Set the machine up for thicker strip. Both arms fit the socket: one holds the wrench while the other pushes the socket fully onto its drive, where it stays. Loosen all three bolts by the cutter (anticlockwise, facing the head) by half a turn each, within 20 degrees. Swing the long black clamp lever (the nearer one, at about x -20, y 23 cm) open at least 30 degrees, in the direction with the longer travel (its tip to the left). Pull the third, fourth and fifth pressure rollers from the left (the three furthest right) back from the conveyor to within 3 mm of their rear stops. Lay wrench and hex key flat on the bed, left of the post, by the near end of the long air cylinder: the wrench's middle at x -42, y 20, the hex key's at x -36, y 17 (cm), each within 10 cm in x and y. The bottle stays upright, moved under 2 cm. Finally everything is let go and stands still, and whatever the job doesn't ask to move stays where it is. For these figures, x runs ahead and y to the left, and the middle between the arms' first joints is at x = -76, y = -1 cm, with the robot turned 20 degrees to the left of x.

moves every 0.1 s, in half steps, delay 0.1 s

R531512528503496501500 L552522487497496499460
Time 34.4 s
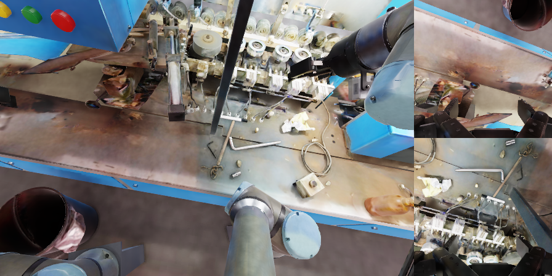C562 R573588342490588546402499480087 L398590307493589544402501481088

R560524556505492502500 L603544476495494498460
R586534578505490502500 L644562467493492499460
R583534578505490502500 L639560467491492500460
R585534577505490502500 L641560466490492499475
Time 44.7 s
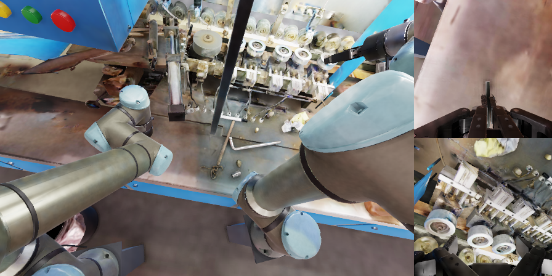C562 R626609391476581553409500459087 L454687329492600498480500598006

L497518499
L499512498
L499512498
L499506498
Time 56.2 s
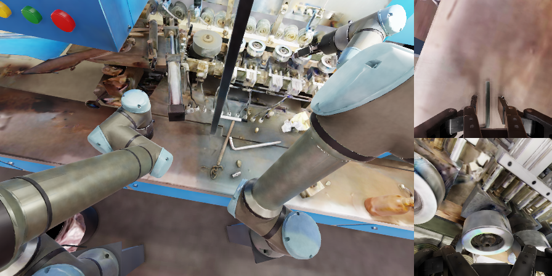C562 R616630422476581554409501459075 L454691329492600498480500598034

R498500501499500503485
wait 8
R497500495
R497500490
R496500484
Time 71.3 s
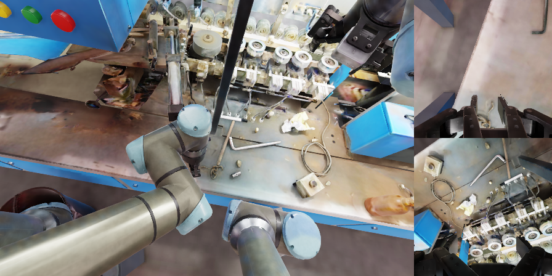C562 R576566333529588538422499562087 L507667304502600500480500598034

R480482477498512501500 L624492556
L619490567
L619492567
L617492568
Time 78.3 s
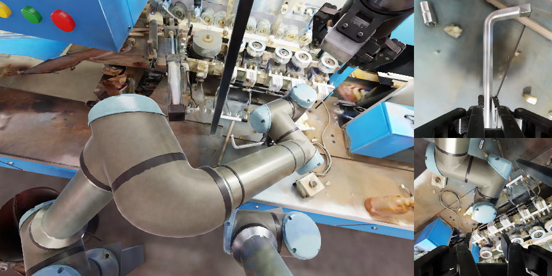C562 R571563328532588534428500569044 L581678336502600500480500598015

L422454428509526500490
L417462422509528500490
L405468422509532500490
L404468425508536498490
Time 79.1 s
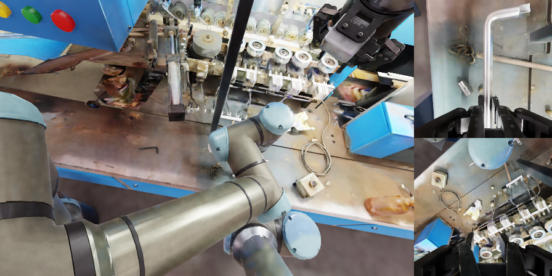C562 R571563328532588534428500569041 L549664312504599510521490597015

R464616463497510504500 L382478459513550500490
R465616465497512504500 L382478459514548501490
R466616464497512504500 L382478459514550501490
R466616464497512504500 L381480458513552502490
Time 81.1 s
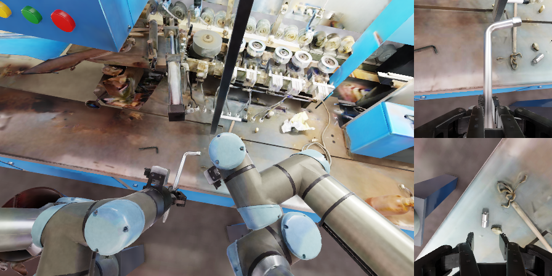C562 R543664299530594517452500588041 L489657279523590536596485475015

R499576498
R499576498
R500548500
R500522500
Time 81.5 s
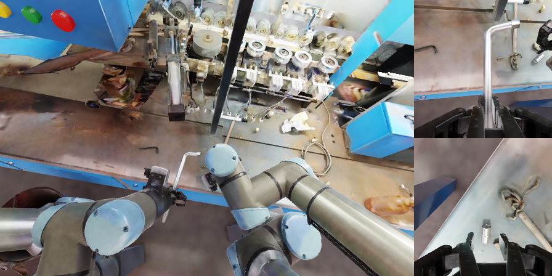C562 R543677299530594516453500588041 L489657279523590536596485475015

hold
hold
hold
hold
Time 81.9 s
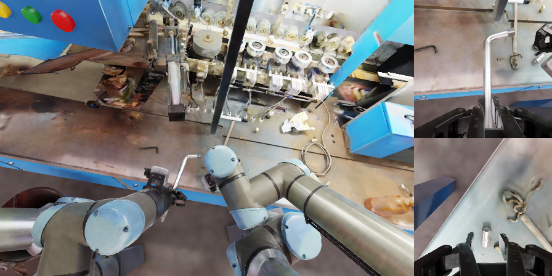C562 R543678299530594516453500588041 L489657279523590536596485475015

hold
hold
hold
hold
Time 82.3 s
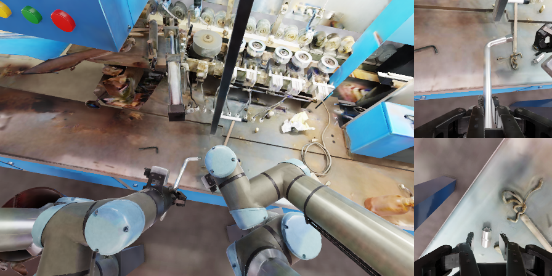C562 R543678299530594516453500588041 L489657279523590536596485475015

hold
hold
hold
hold
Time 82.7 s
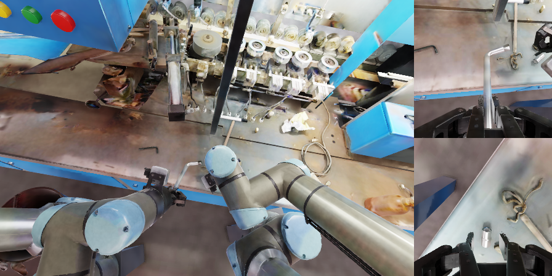C562 R543678299530594516453500588041 L489657279523590536596485475014

hold
hold
hold
hold
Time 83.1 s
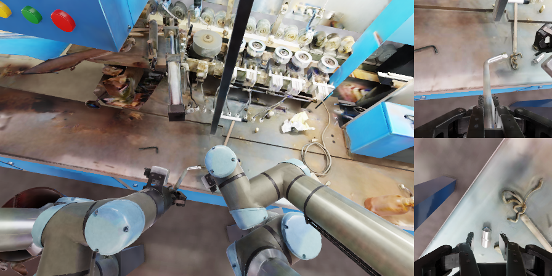C562 R543678299530594516453500588041 L489657279523590536596485475014

hold
hold
hold
hold
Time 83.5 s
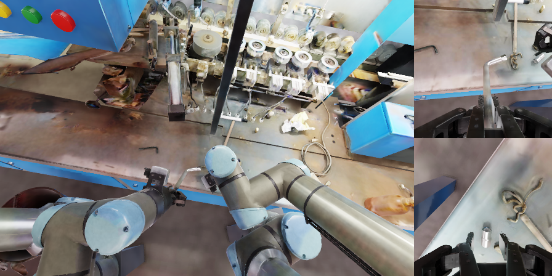C562 R543678299530594516453500588041 L489657279523590536596485475014

R500500500500500500494 L502500508
R500500500500500500494 L505500513
R500500500500500500494 L510502527
L514500534
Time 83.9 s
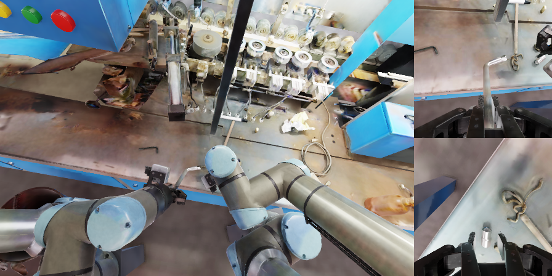C562 R543678299530594516453500588036 L489658281523590536596486475014

L517504552
L520506562
L523508572
L523508572
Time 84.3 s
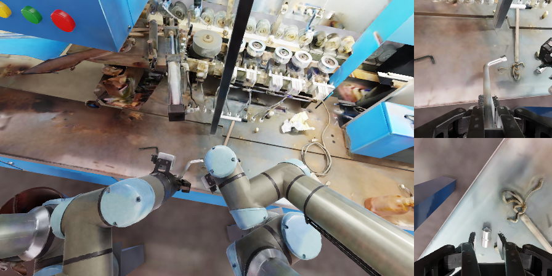C562 R543678299530594516453500588036 L492659290523590536596486475014

L523508572
L523508572
R510510506 L524510569
R520520512500502500500 L524510569
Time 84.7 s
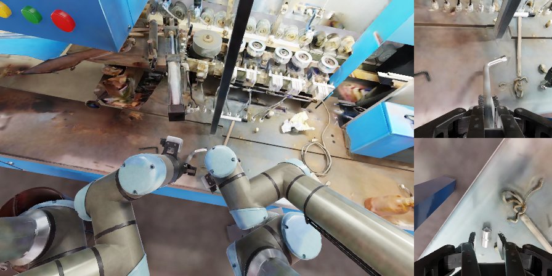C562 R543679299530594516452500588036 L496661303523590536596486475014

R529530516 L517520548
R527530517500504500500 L511526528
R527530517 L504532507
R527528517500504500500 L502530504
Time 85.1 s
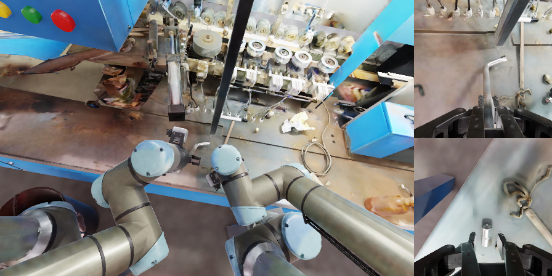C562 R548683301530594516454500589036 L498665311523590536596485475014

R522524511 L496530493494502506490
R515520508 L493532483489504508490
R506516503 L492536477483508514490
R505514504 L492538477483510514490
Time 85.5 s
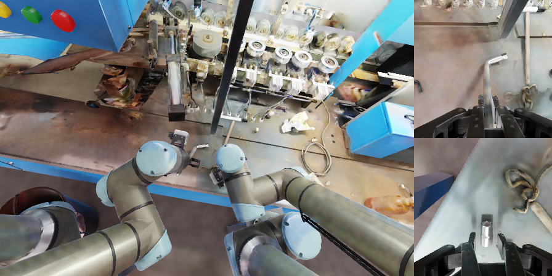C562 R551688303531594515455500589036 L497671309520593532596488474014

R503512501 L494538481481510515490
R504512503 L493540479481508515490
R503508501 L495542482479508516490
L496542484479510516490
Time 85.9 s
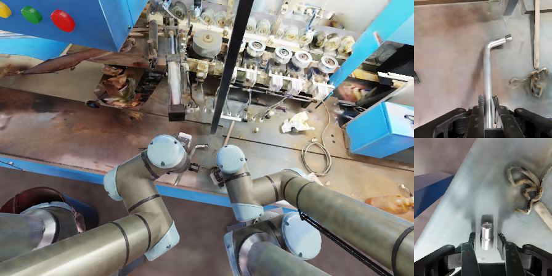C562 R552690304531594515455500589036 L496678305513597520595494470014

L496540489480510513490
L497538490482508512490
L498534492485506510490
L500530496487506509490
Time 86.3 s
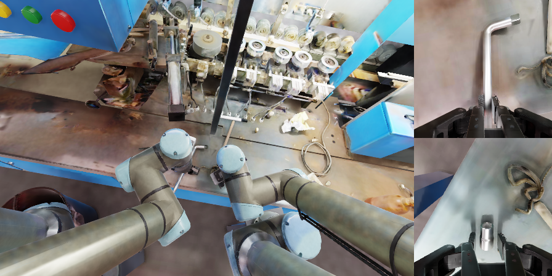C562 R552690304531594515455500589036 L495685303505600507594498465014

L500524496490506507490
L501522497492504507490
L501516497
L502512499
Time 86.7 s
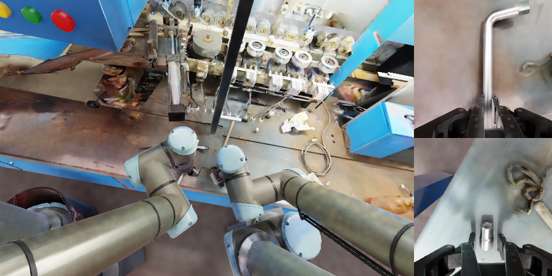C562 R552690304531594515455500589036 L495690303500600501593500463014

L502508499
L500506500
L500500500
L500500500
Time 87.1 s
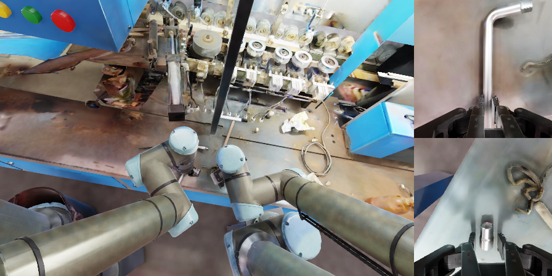C562 R552690304531594515455500589036 L495690303500600501593500463014

hold
hold
hold
hold
R500500500500500500464 L500498500500500500514
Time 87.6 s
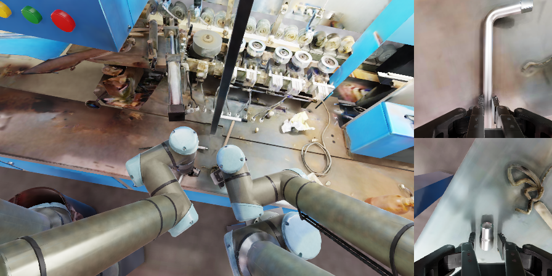C562 R552690304531594515455500589036 L495691303500600501593500463014

R500500500500500500464 L500498500500500500512
R500500500500500500464 L501498502500500500512
R500500500500500500477 L500500500500500500505
R500500500500500500477
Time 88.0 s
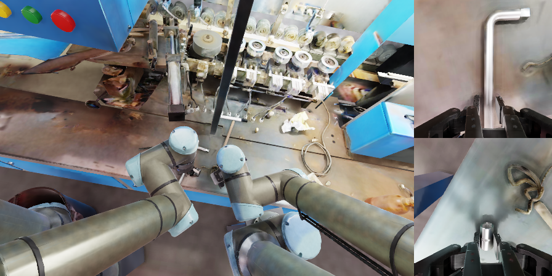C562 R552690304531594515455500589023 L495690303500600501593500463027

R500500500500500500477
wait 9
L502502499
L502506499
L504506498
L502506499
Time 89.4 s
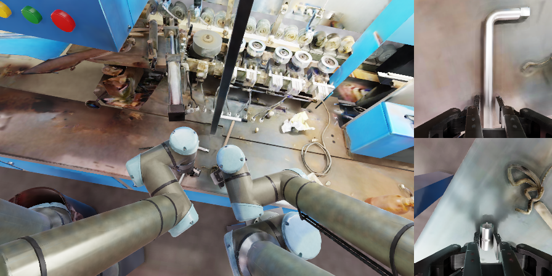C562 R552690304531594515455500589023 L495691302500600501593500463026

L502506499
L500506500499498498500
L500504500
L500502500
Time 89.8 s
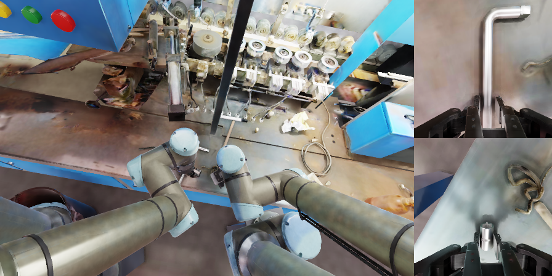C562 R552690304531594515455500589023 L496692302500600501593500463026

L500504500
hold
hold
hold
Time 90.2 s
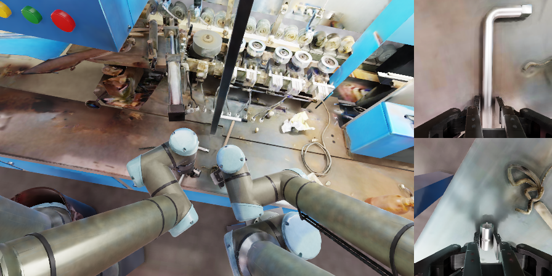C562 R552690304531594515455500589023 L496692302501600500593500463026

hold
hold
L500500500500500500474
L500500500500500500474
L500500500500500500475
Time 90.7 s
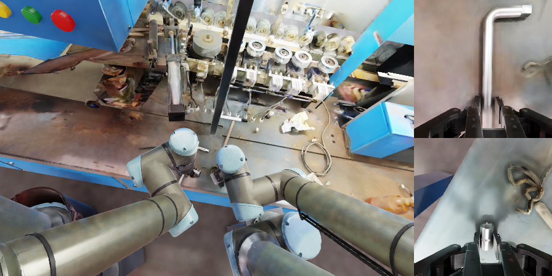C562 R552690304531594515455500589023 L496692302501600500593500463020

L500500500500500500485
L500500500500500500485
L500500500500500500485
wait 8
R500480500 L500494500
R500458500 L500490500
R499440503 L500478500
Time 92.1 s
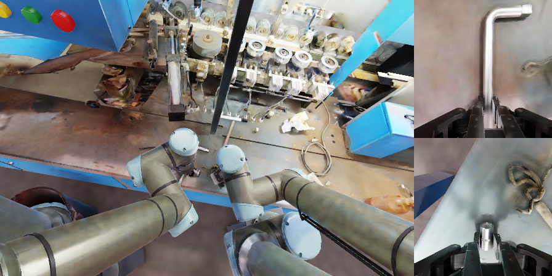C562 R552689304531594515455500589023 L495692302500600500593500463015

R499440503 L504470503504500498490
R501436506499484507490 L508458502511500494490
R504430507497470515490 L508454502514500492490
R506432511496452525490 L512450500518500490490
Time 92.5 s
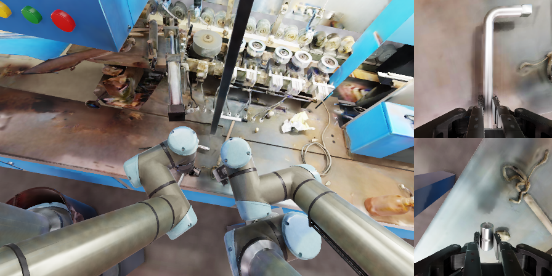C562 R552678304528595516451500587023 L496687302502600503593499463015

R507440512493446529490 L513448500517500489490
R508450514494440531490 L526448497522500486490
R508452514494440531490 L534446495525500484490
R507452512494442531490 L545448491529500482490
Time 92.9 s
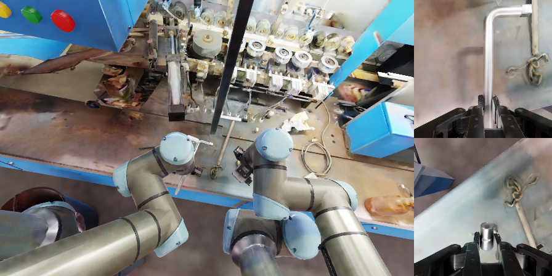C562 R554667306504598517425492566023 L499678302509598515593497463015

R508452511494442531490 L550448491531500481490
R508452511494440531490 L552450490531498481490
R508452511494440531490 L550450491531498481490
R508452511494440531490 L550450491531500481490
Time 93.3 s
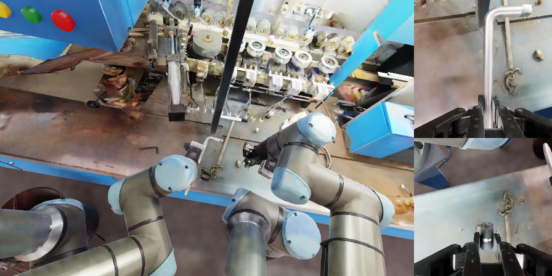C562 R555659308480597510409477535023 L507669300520592533593493463015

R509452509494442531490 L552450490531500481490
R510452510494440531490 L552448490531500481490
R510452510494440531490 L551448488531498481490
R510454510492440532490 L533466493521500489490
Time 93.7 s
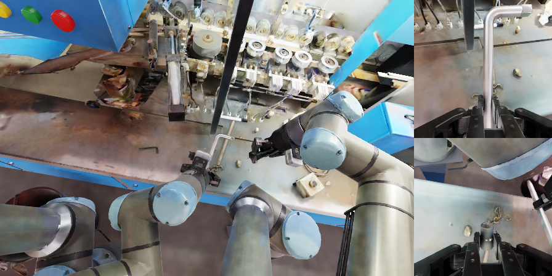C562 R557650309460592494408460501023 L516660299530581550592490462015

R511454508492442532490 L514484497509500495490
R511454508492440532490
R511454508494440531490
R511454508494440531490
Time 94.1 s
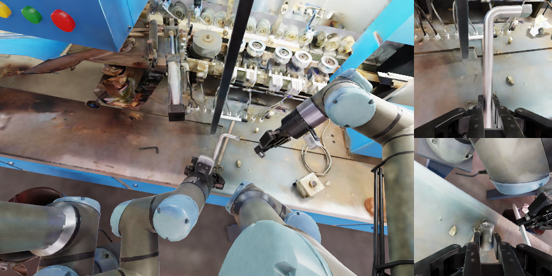C562 R559642311449581473424442471023 L519658298532577555591489461015

R511454508494440531490
R509454509494440531490
R509454509494440531490
R492470507495452523490
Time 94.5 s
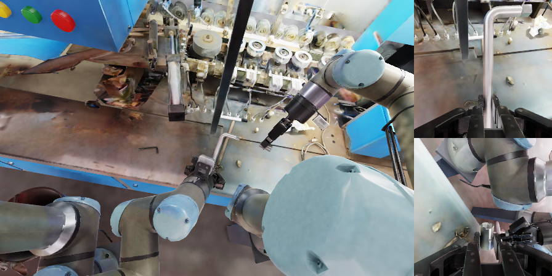C562 R560633312448570450452428450023 L519657298533577555591489461015

R475486504495464516490
R462504500498482508490
R464510501499492503490
R477510499
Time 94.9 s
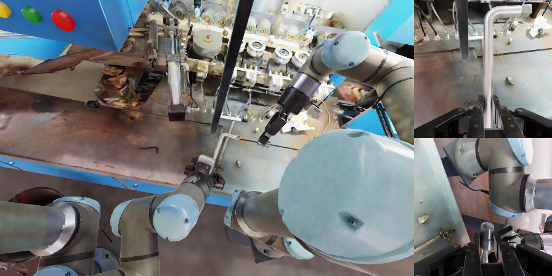C562 R556631313453563438470423444023 L519657298533577555591489461015

R489506501
hold
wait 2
R490500503
R481502506
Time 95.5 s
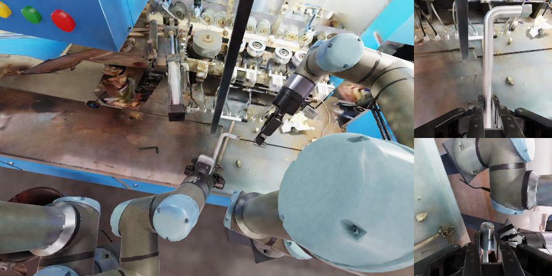C562 R554632313454564438470423443023 L519657298533577555591489461015

R474502507
R475502509
R475500509
R473502510
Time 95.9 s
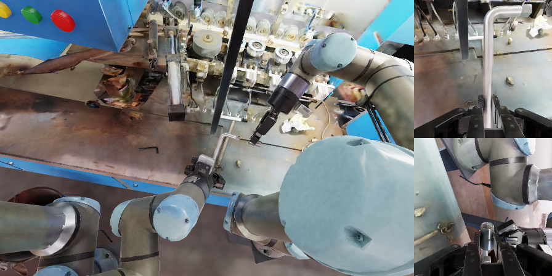C562 R550632314454564438470423444023 L519657298533577555591489461015

R473502510
R473502510
R485500506
R492500502
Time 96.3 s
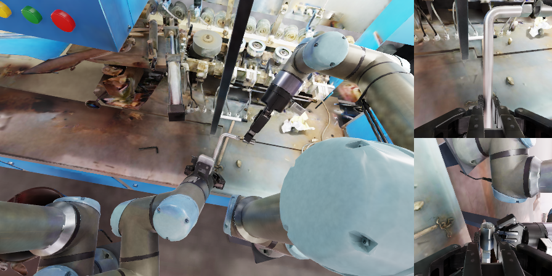C562 R545633315454564438470423444023 L519657298533577555591489461015

hold
hold
R498502501498498496490
R496504500497494495490
R496504500499494494490
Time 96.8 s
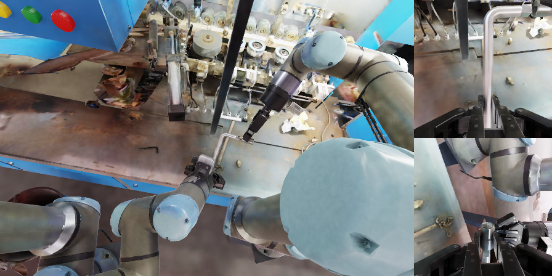C562 R544633316455564438469423444023 L519657298533577555591489461015

R496502502
R496500502
R495500503
R495500503
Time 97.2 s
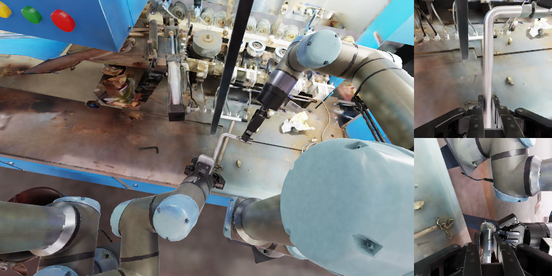C562 R544633316457564437469424443023 L519657298533577555591489461015

R495500503
R496500502
R495502503
R495502503
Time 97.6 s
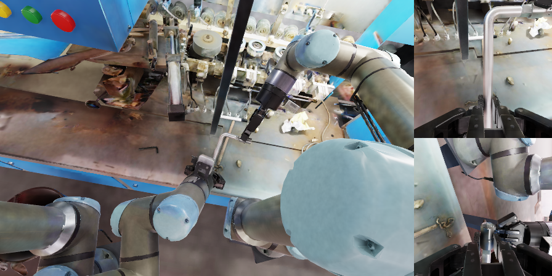C562 R543633316457564437469424443023 L519657298533577555591489461015

R492502502
R494500501
R493500504
R495500503
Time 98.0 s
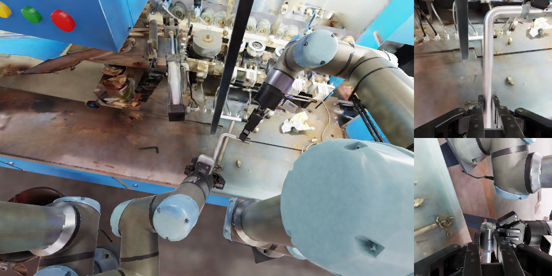C562 R542633316457564437469424443023 L519657298533577555591489461015

R493500504
R494502501
R492502502
R495502503
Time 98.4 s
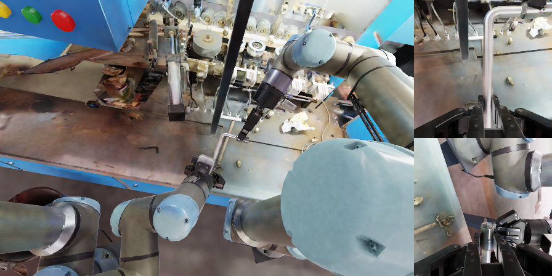C562 R541634317457565437469424443023 L519657298533577555591489461015

R495500503
R495500503
R494500501
R494500501
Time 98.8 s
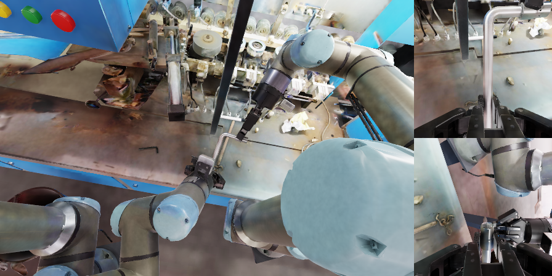C562 R540634317457565437469424443023 L519657298533577555591489461015

R496500502
hold
R499498503497498499490
hold
